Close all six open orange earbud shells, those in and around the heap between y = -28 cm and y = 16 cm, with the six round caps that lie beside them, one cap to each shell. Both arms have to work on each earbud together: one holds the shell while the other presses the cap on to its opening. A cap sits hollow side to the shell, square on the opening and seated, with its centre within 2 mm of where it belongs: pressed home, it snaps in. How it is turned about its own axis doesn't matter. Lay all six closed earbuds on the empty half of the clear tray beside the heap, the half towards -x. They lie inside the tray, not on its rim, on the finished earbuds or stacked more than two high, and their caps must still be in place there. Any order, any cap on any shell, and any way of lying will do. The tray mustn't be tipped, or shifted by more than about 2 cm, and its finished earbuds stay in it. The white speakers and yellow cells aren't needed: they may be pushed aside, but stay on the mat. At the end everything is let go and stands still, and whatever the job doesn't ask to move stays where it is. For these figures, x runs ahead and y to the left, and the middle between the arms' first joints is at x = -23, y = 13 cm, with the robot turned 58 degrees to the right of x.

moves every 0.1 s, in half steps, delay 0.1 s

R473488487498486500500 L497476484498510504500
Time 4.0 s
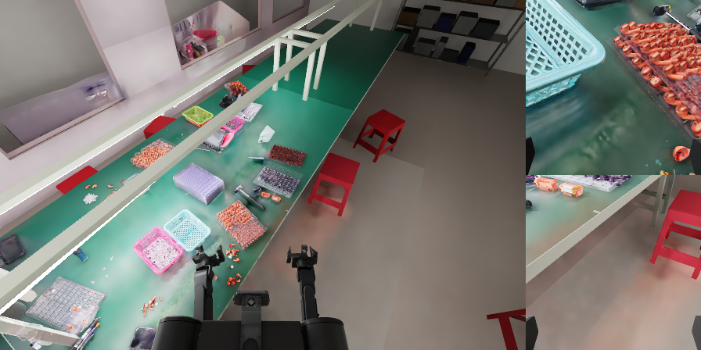C548 R549782384498535594600499503099e562781264 L437785383501538593595470511099e434782262

R451476476498472498500 L497450468496522510500
R426462465500458498500 L483434445499532516500
R422462458498454494500 L479442429497538520500
R416456452498448494500 L472448413493544526500
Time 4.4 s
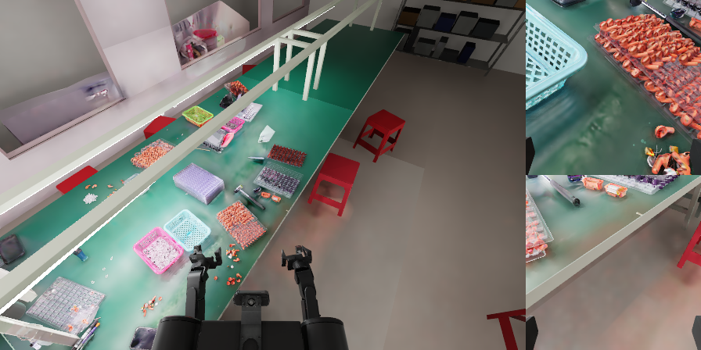C548 R537778380478537590597500524099e565780264 L437777376516542589597475495099e424780259

R404450448498444496500 L472444409493550526500
R404448450500444494500 L468438407493552530500
R400442457502444496500 L470440405491554530500
R408440464504448496500 L474446411493550528500
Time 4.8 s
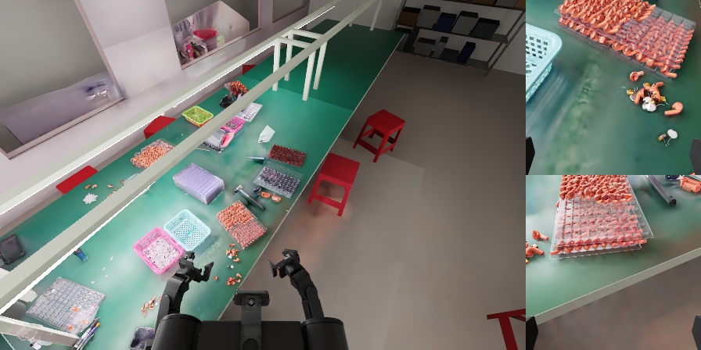C548 R516772369446542573581502559099e573778267 L433767358540552576591488460099e397767250

R418446466504452496500 L472454419495544528500
R433460471502458496500 L483462429493540520500
R443466477502466496500 L481468439493534520500
R474482491502482496500 L488482466497518512500
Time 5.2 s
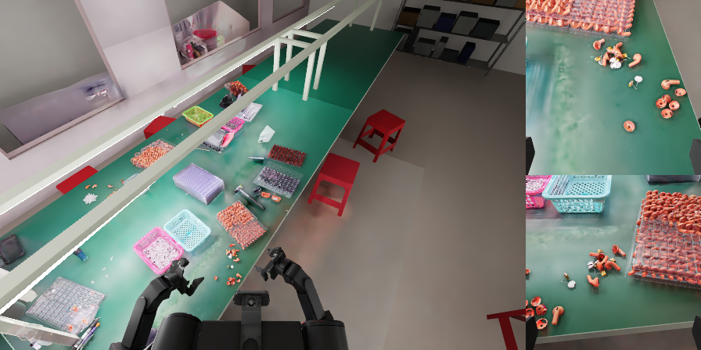C548 R500763362426541554560502580099e576776278 L429758345553561560577496436099e377750246

R494492498502494498500 L495496486500506506500
R506498502 L504502494
R506498502 L504504494
R506500502 L504504494
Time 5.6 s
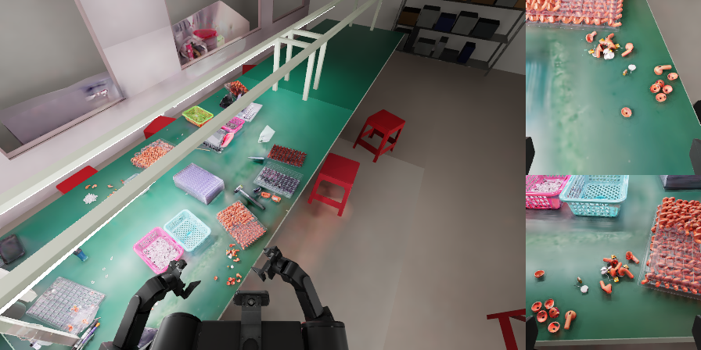C548 R496761360423542548554502584099e576776282 L428756341554564555571500430099e372743245

R506500502 L504504494
R506500502 L504502496
R504498502
R502498502
hold
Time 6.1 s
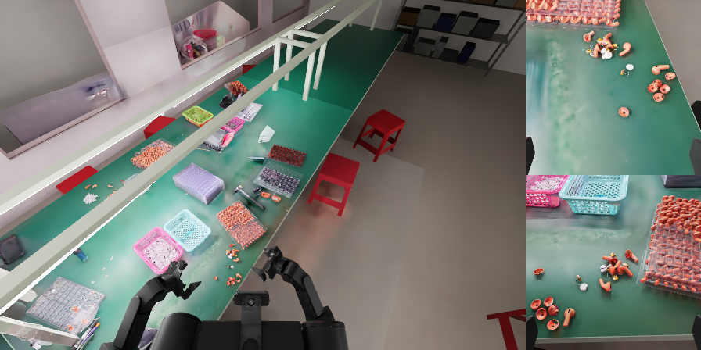C548 R496761360423542548553501585099e577776283 L428756340554564554571499430099e373743245

hold
hold
L510530508494512506460
L521560515488524511460
L526592533481534515460
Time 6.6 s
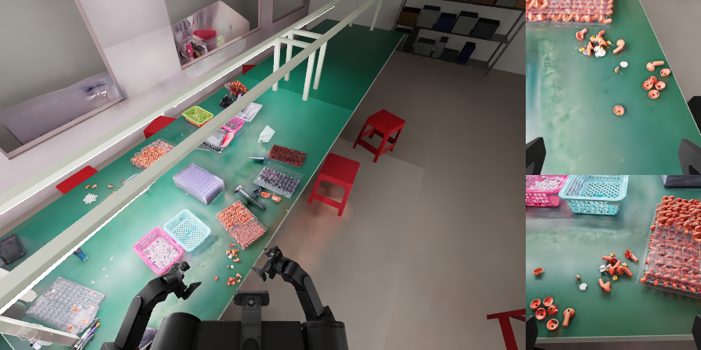C548 R496761360423542548553501585099e577776283 L431760339557566550567499425074e372744248

L518604547481538521464
L516600545481534521480
L514592539481528517494
L512574534485524513500
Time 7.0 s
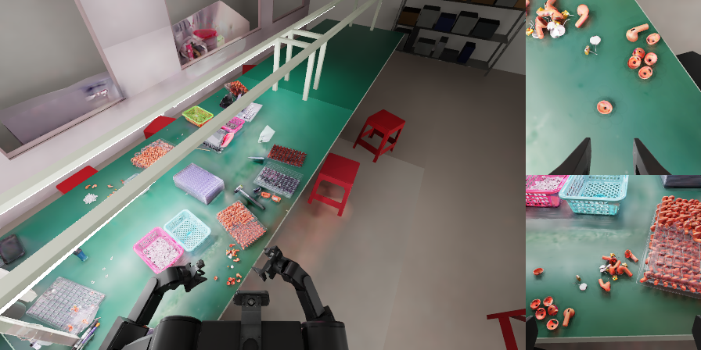C548 R496761360423542548553501585099e577776283 L437778344558577525544496410026e370746267

L509562532488518511500
L509548524492510508500
L511538520496502504500
L511526516
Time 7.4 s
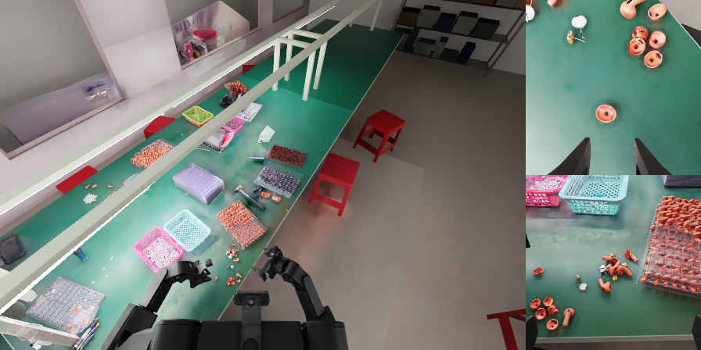C548 R496761360423542548553501585099e577776283 L440789348556582513534492406027e373749278

L511520514
L507514514
L505512514
L503506512
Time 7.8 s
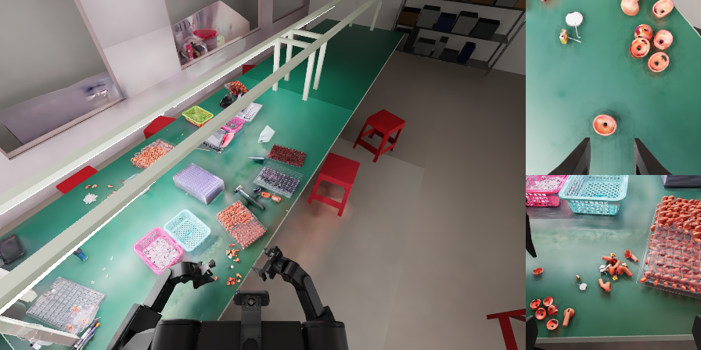C548 R496761360423542548553501585099e577776283 L442793348555582513534491406027e375752278

L499502512
L497500512
L497500512
L497500512
L497500512
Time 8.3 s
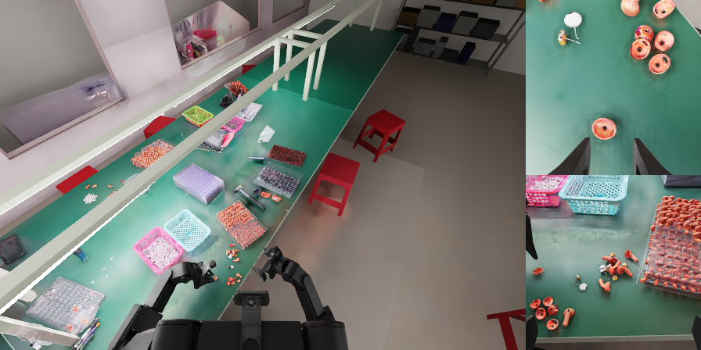C548 R496761360423542548553501585099e577776283 L443794348556582513534491406027e376753278

L496500508
L498500504
hold
hold
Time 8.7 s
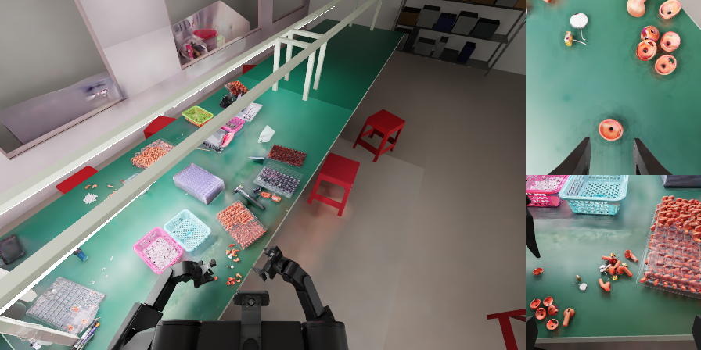C548 R496761360423542548553501585099e577776283 L443793349555582513534492406027e376752279

hold
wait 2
L506508502498508500500
L512514503498514500500
L510514508498510500500
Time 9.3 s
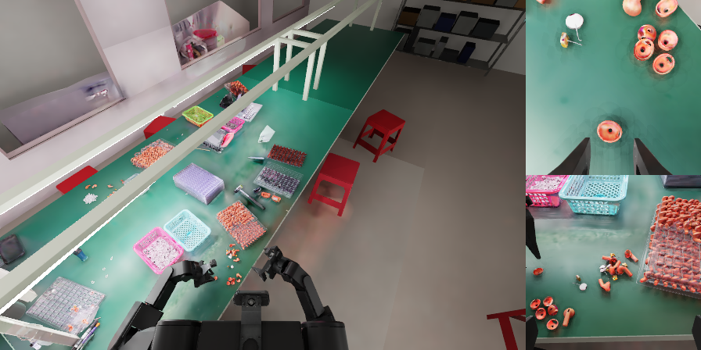C548 R496761360423542548553501585099e577776283 L443794350555583511530492405027e376752281

L510514504
L510516498
L512514495
L512512495
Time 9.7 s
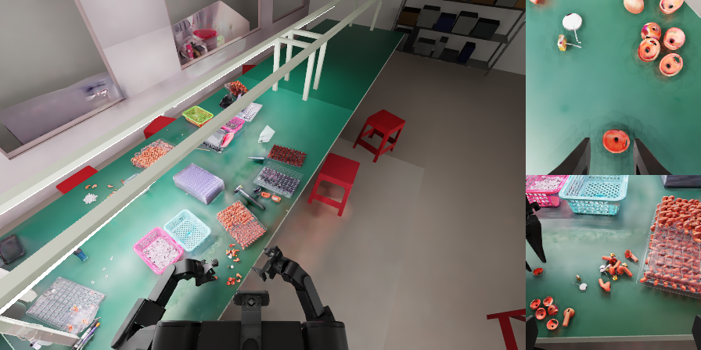C548 R496761360423542548553501585099e577776283 L444797351555583509528492404027e377753284

L508514494
L508516494
L506514494
L506508492
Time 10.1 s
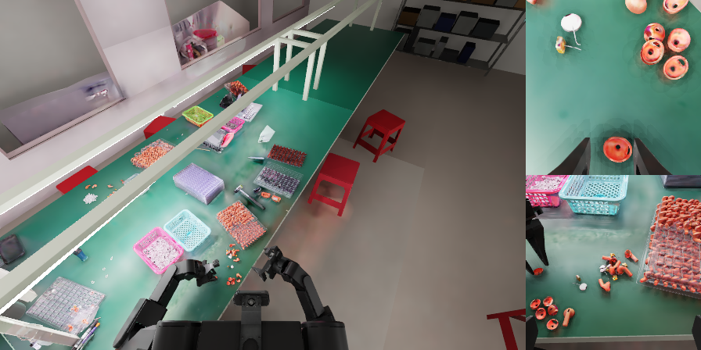C548 R496761360423542548553501585099e577776283 L445798351555583509528492404027e378754284

L504506492
L504506492
L504506492
L504506492
L504504494
L502504494
L500504494
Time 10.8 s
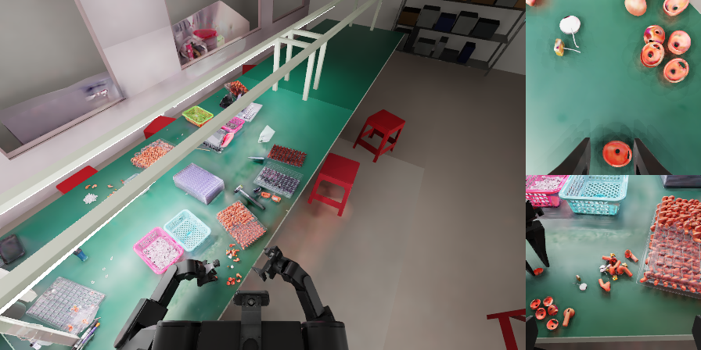C548 R496761360423542548553501585099e577776283 L445798351555583509527492404027e379755284

L500504494
hold
hold
hold
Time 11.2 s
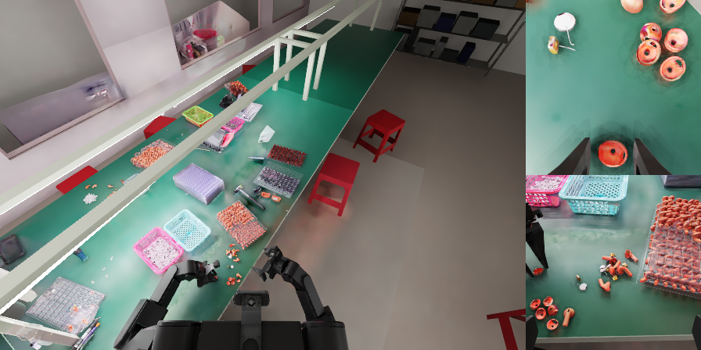C548 R496761360423542548553501585099e577776283 L445799350555583508527491404027e379755283

hold
R500500500500500500460 L500500500500500500495
R500500500500500500460 L500498500500500500495
R500500500500500500460 L500498500500500500494
R500500500500500500464 L500498500500500498494
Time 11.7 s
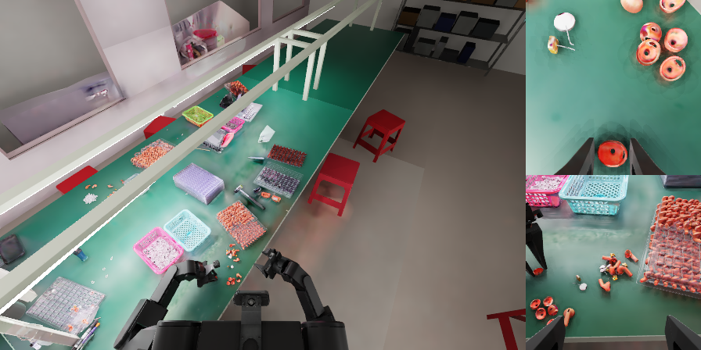C548 R496761360423542548553501585064e577776283 L445799350555583508527491404022e379755283

R500500500500500500479 L500500500500500498494
R500500500500500500494 L500500500500500500494
L500500500498500500494
L500500500500500500495
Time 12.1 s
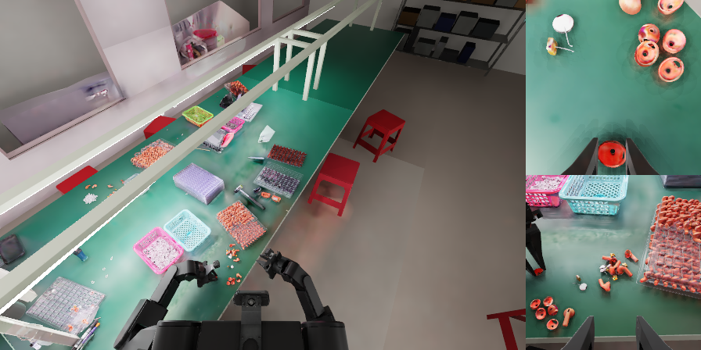C548 R496761360423542548553501585026e577776283 L446799350556583508527491404017e379755283

L498500502500500500507
L496482502
L490466500
R490472500508496506500 L494454506496496492500
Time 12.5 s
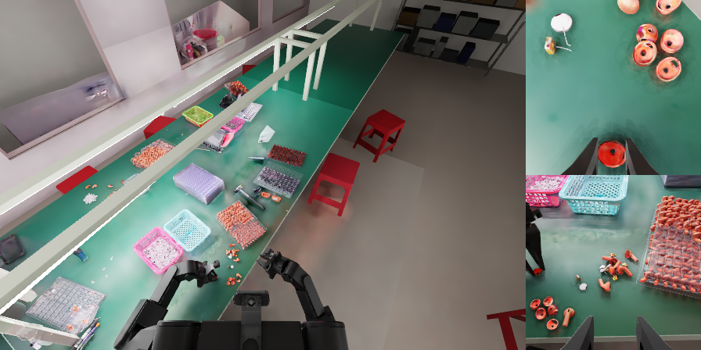C548 R496761360423542548553501585027e577776283 L446799350556583507527490404017e379755283

R478442503514494509500 L495450512491492488500
R462410504523492517500 L503456522487488483500
R448392500529488525500 L509456530485486475500
R428414497538484532500 L508462534481482471500
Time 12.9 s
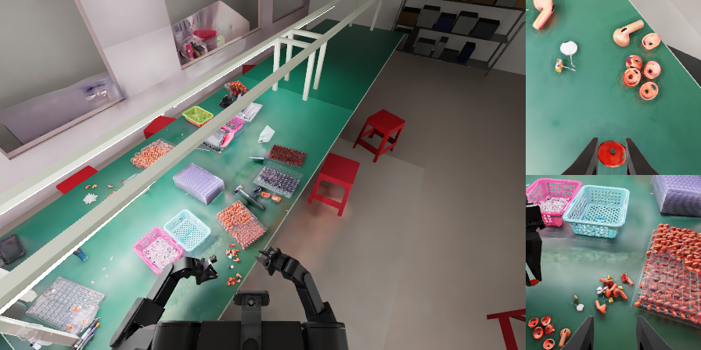C548 R495753362420535549551495586027e576775287 L447791350565576504531479407017e376752284

R418444498542482536500 L508468534475478471500
R426536503533484531500 L512464536475476469500
R432600507527486527500 L516460535474478465500
R446644506509490518500 L520460535474478461500
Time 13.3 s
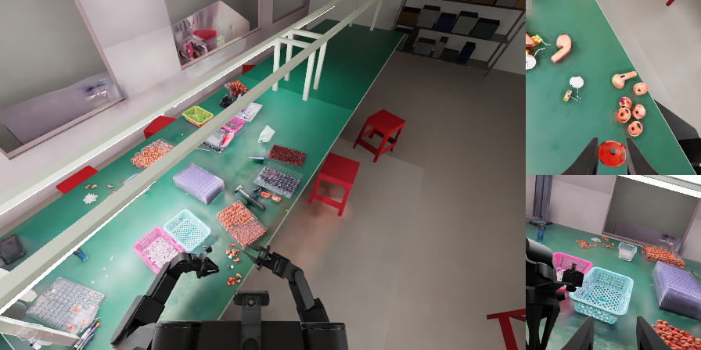C548 R480739362410492542543473586027e567778290 L450783355582557503537451421017e377752286

R450644498503490514500 L520460537474476463500
R458614498503492512500 L520460535474476463500
R464598496500494508500 L518460533476478465500
R468580493500496506500 L515464529478480467500
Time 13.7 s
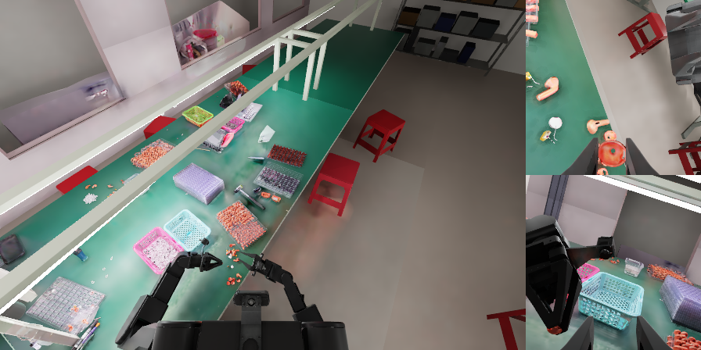C548 R474761363409478535541468585027e564779286 L454775361594534508532427440017e379755287

R470566493498496504500 L513468523481482471500
R464538498 L511478516483486477500
R460518500 L512480509487490479500
R460498502 L512482507491492484500
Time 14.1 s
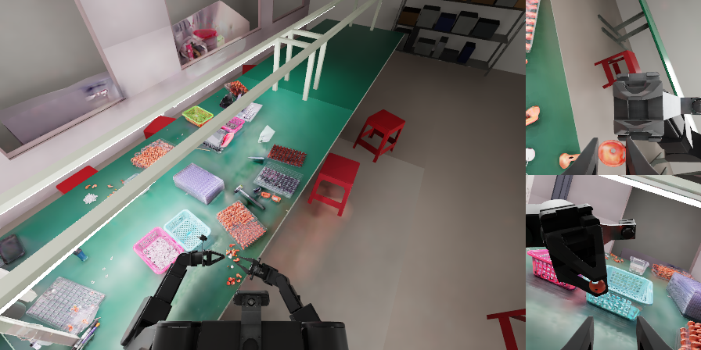C548 R470771362409476534540468586027e563779287 L456770366597518516524414455017e382758286

R464494504 L514486503493494488500
R470498503 L514488497498498492500
R472500501 L514490495
R476502499 L508490498
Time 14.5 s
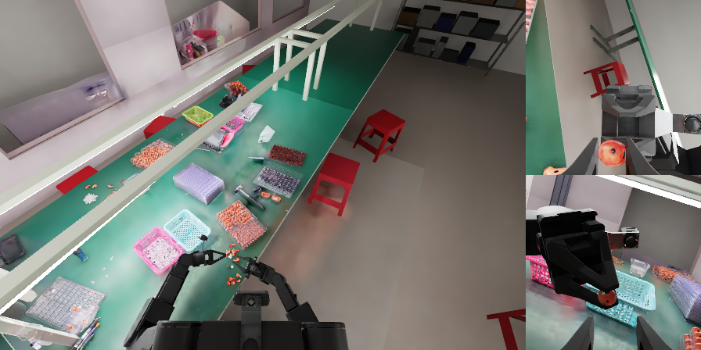C548 R467770364409475533540469586027e560780289 L458770367597513519520411460017e384760285

R482500497 L506492498
R484502497 L504492498
R484502497 L504492498
R484502497 L504492498
R484502497 L504492498
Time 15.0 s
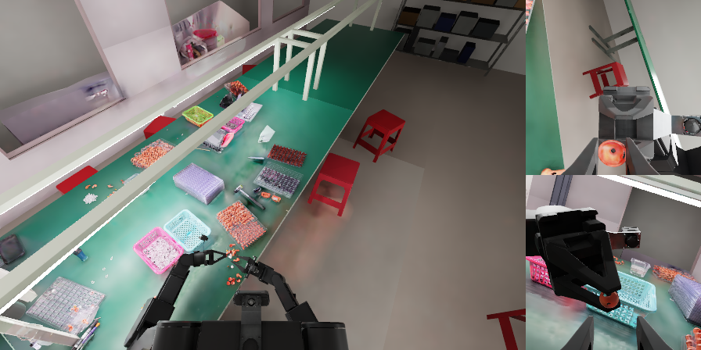C548 R466770364409476533540469586027e559780289 L459769367597513519519411460017e385760285

R488498497 L502494498
R494500498
hold
hold
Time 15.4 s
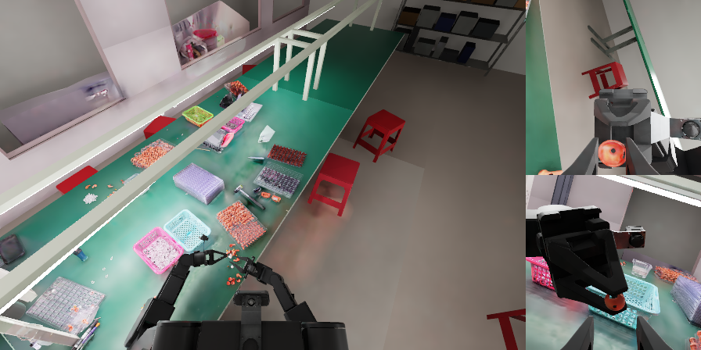C548 R464770363409475533540469586027e558780289 L459769366598512519519411459017e385760285

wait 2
R490500504
R482498509498502498500
R480496509498504498500
R484492505
R488496505
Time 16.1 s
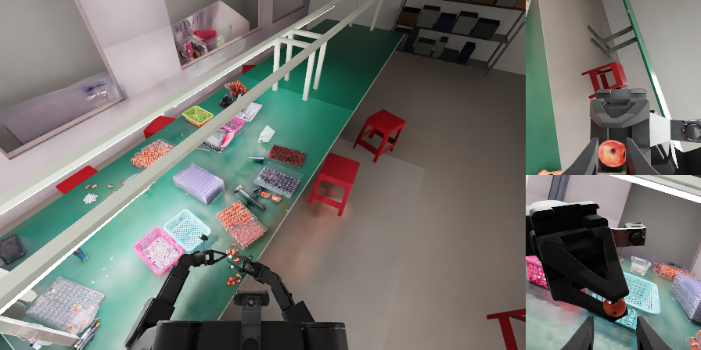C548 R461770365409477535541469586027e555780290 L459768366598512519519411459017e385760285

R488498505
R486496507
R486496505
R492498504e503496512
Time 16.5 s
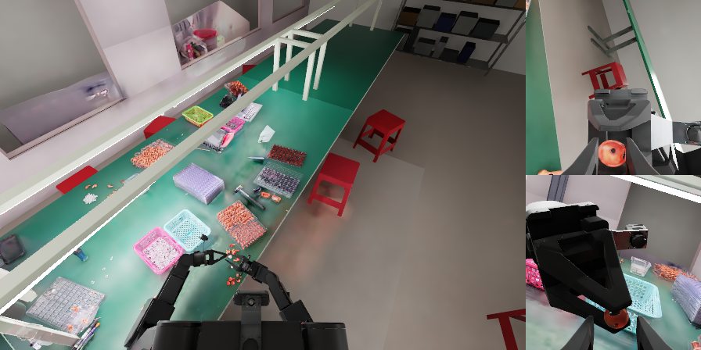C548 R459769365409477535541469586027e553780291 L459768366598512519519411459017e385760285

Re506496510
R504502500
R508502502
R508502502
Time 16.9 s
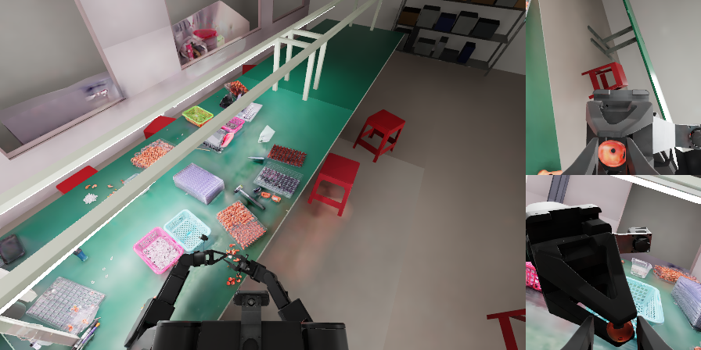C548 R457769366409477535541468586027e552780292 L459768366598512519519411459017e385760285

R508502502
R506502502
R506502502
R506502502
R506502502
R504502502
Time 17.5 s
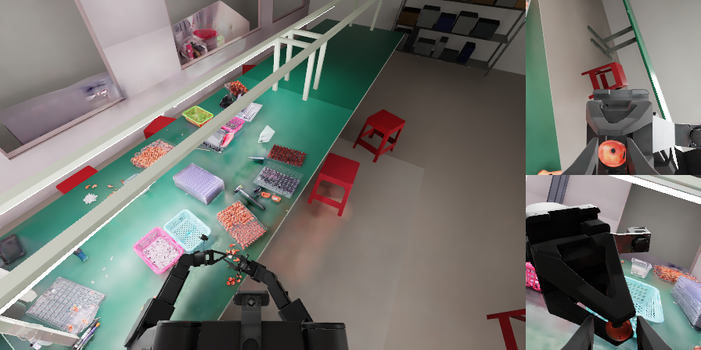C548 R457769366409477535541469586027e553780292 L459768366598512519519411459017e385760285

hold
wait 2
R506498502
R510498502
R510498502
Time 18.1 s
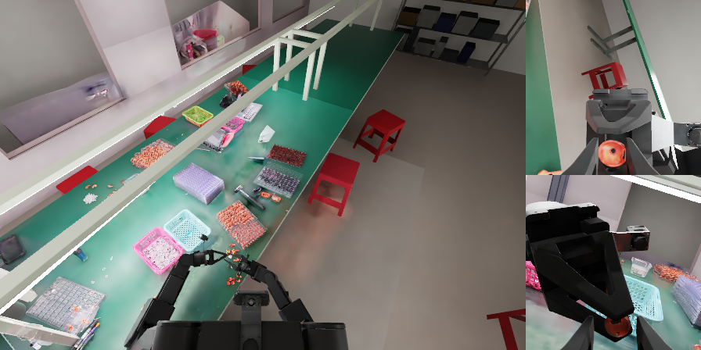C548 R457769366409477535541469586027e553780292 L459768366598512519519411459017e385760285

R504498500
R502494500
R500494500
R500494500
R500494500
R500494500
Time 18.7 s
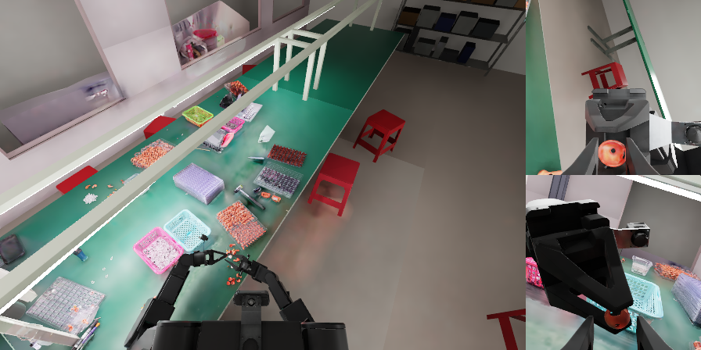C548 R458770366409478535540469586027e554780292 L459768366598512519519411459017e385760285

R500496500
hold
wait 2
R500500502500500500495
R500500500500500500495
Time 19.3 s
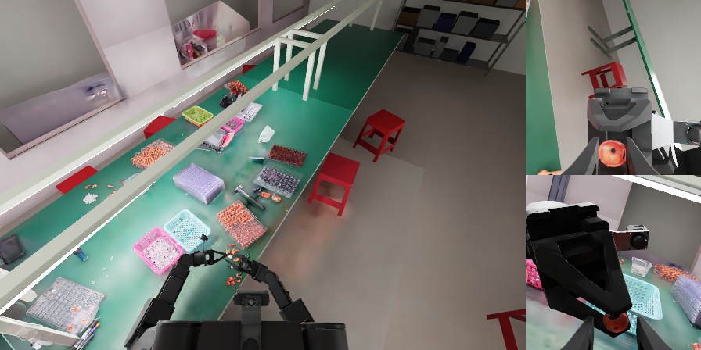C548 R458769366409477535541469586027e554780292 L459768366598512519519411459017e385760285

R500500500500500500494
R500500500500500500494
R500500500500500500494
R500500500500500500494
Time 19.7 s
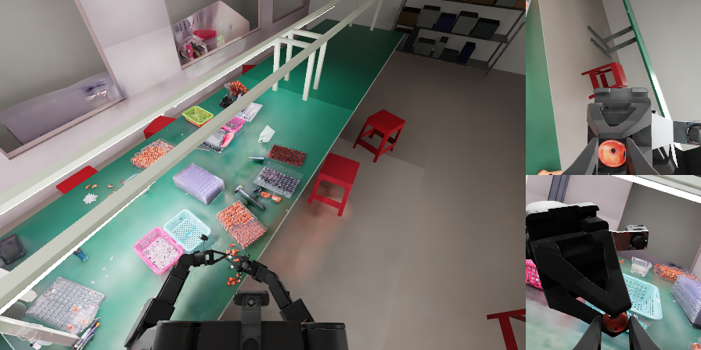C548 R458769366409477535541469586016e554780292 L459768366598512519519411459017e385760285

R500500500500500500495
R500500500500500500495
R500500500500500500495
R500500500500500500495
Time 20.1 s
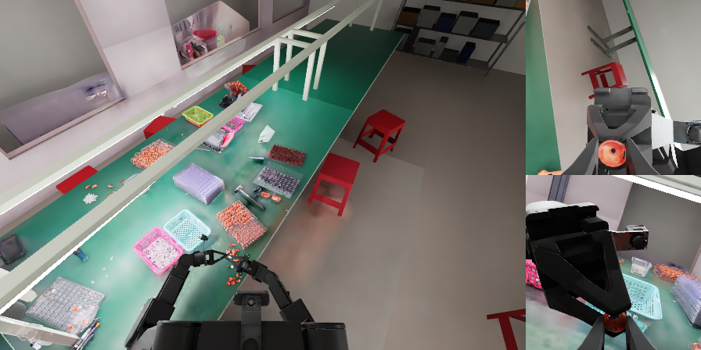C548 R458769366409477535541469586013e554780292 L459768366598512519519411459017e385760285

R500500500500500500507
hold
hold
hold
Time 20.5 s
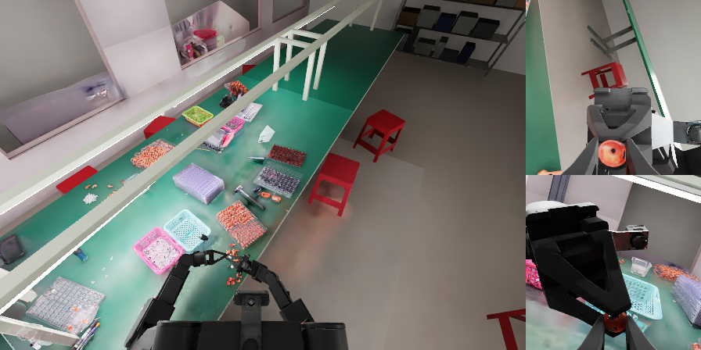C548 R458769366409477535541469586013e554780292 L459768366598512519519411459017e385760285

L500500500500500500514
L500500500500500500510
L500502500500500500506
hold
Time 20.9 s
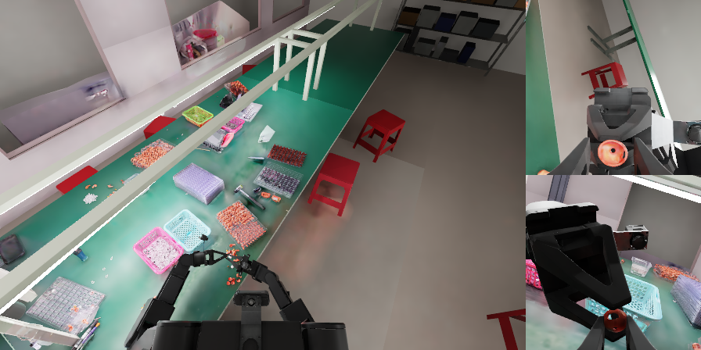C548 R458769366409477535541469586013e554780292 L459768366598512519519411459027e385760285

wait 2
L482498503
L466494504
R489502476 L462502508509506512500
R480506455 L464514510513514521500
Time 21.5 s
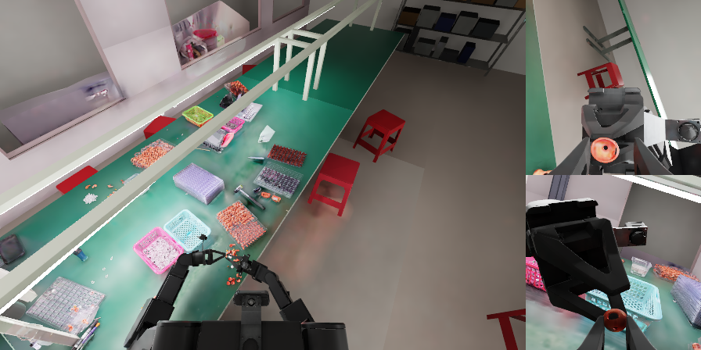C548 R459769366409477535541468586013e554780291 L457767366598511517517411458027e384760286

R466508423 L483518517519522529500
R455522402 L499514522528528533500
R451514402496496500500 L509518520532534537500
R454504416e490506452 L511526520532538541500e492456584
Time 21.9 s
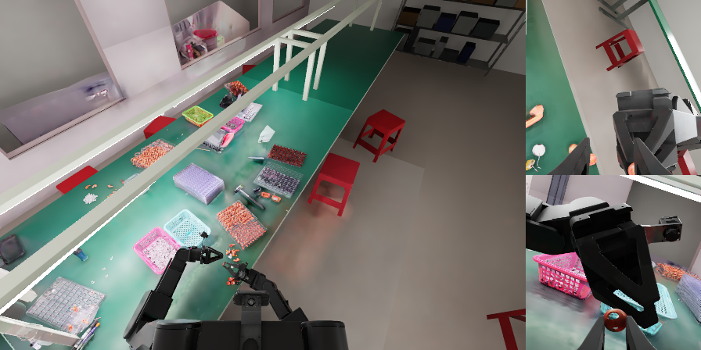C548 R455771355409478536542468585013e553781284 L455771366596528502524423441027e383756293

R463498432e494504466 L513524521532538539500e490448591
R467506433498494502500 L505526520532540545500
R480508457 L499528518532538543500
R489508474 L507526518534538540500
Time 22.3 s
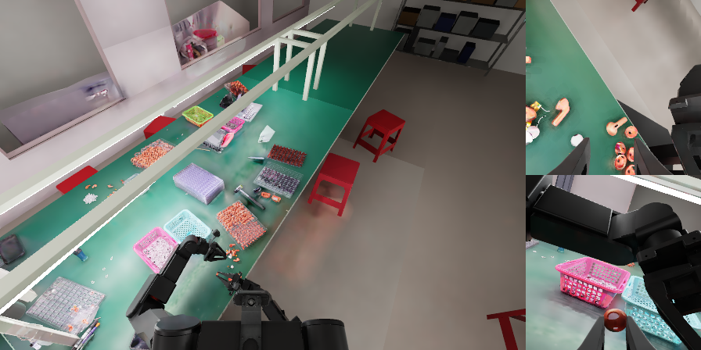C548 R450770346410477536542468585013e552782278 L458775367585551487522443421027e383750306

R491502486 L519520517532540539500e511452576
R491502486 L523518517532542539500e512444580
R493504486 L507518520534542542500
R491504486e506500504 L507518520534538540500
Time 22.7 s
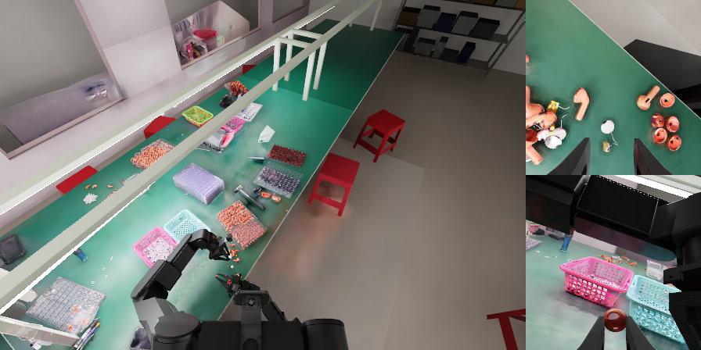C548 R450771344409477536541469585013e552782277 L460782369558579481507472404027e386742320

R493504488e506498504 L519520513532540537500e527466557
R496504490 L525514513530540533500e527460559
R504504502 L511504516530536533500
R504502504 L515502513525530527500
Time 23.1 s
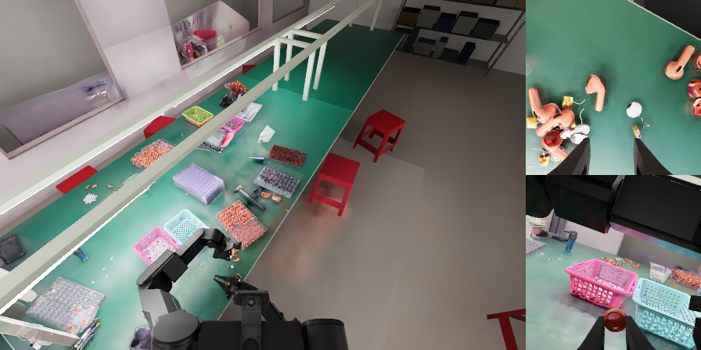C548 R448771342409477534541468586013e552782277 L461788372531594488487491401027e390737329

R504504502 L518512505517522515500e517476531
R504504502 L516516505510512508500e509474526
L498514510506506508500
L498514508
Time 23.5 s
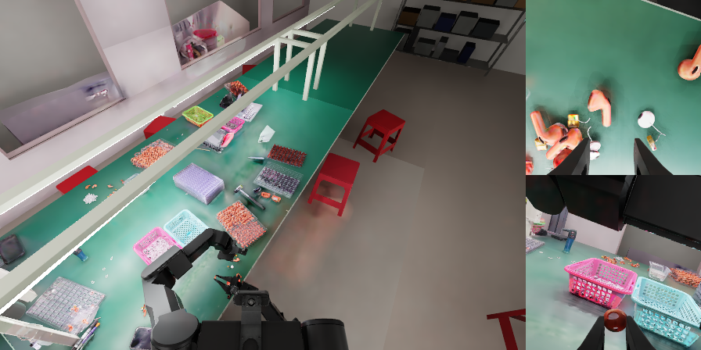C548 R448771342409477535541468586013e552782277 L464792372522597493475499403027e394735334

L498514506
Re509498512 L500514506e502488510
Re509498512 L500510504e500488510
R498502496 L490506504502500508500
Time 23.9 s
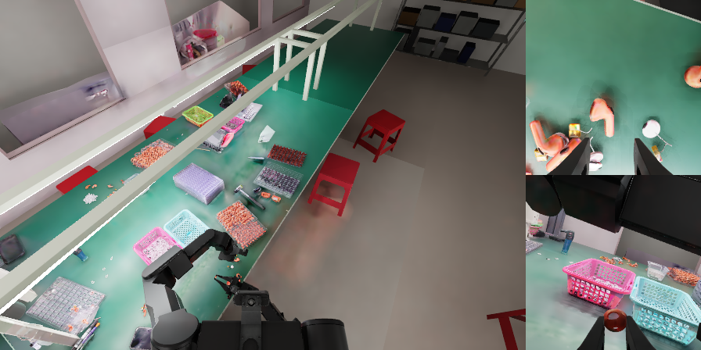C548 R449771342410476536542470586013e553782277 L466793372523597493474499403027e394735334

R498496504 L489494517504498506500
R498494506 L493492514
R498494506 L493492514
R498496502 L493492514
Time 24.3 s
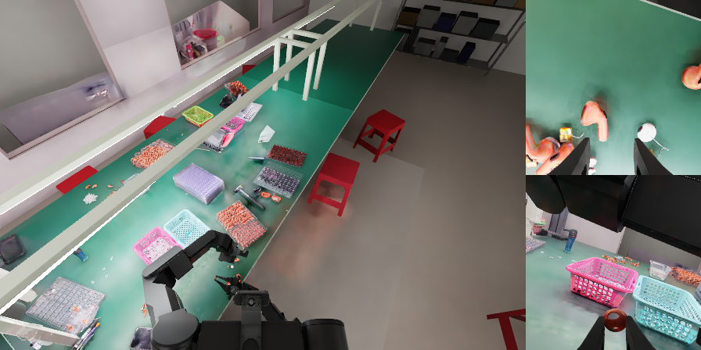C548 R449772342409477535541469586013e554782278 L465795371521597493474498403027e394735334

L492494510
L494500504
L496502502
hold
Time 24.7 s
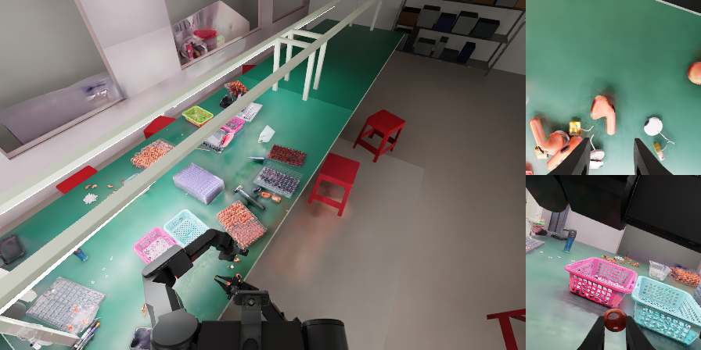C548 R449771342409477535541469586013e554782278 L465794372520598494474499403027e394734335

hold
hold
hold
L502510500502498502495
L502518498502496504495
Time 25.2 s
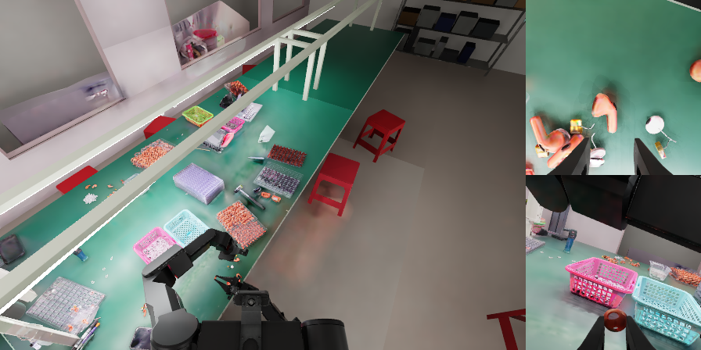C548 R449771342409477535541469586013e554782278 L464794373519598495475500403026e394734335

L506516492498498500491
L508518490498500498494
L509524488
L511524483e508508500
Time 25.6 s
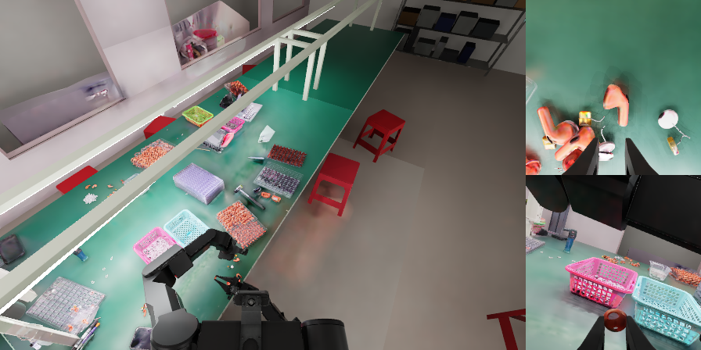C548 R449771342409477535541469586013e554782278 L463795374517598498476502403016e394734335

L511524483e508508500
L505522488
L506516492
L510516492
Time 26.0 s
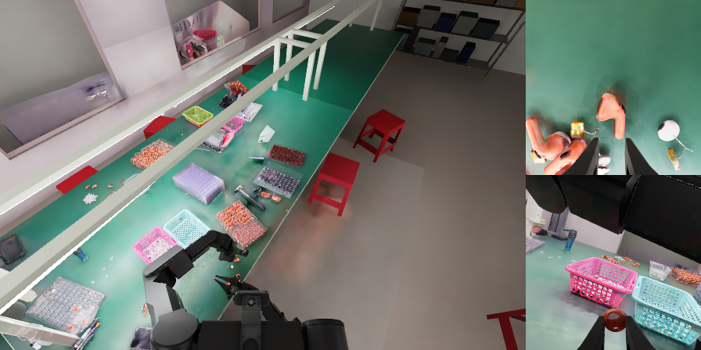C548 R449771342409477535541469586013e554782278 L464798374518598497476501403016e395734335

L510512490
L509510488
L509510488
L509510488
L509510488
L507508488
